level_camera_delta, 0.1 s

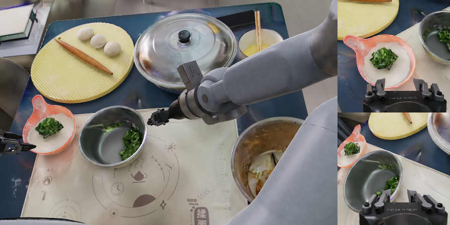R -135 729 472, -61 74 28, 73 38 56, 34. L -501 727 429, 31 86 41, 83 -3 -56, 60. Camera 856, -11 82 56, 99 13 0

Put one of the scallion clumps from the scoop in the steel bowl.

R521482488508486497501 L494503516501516499499
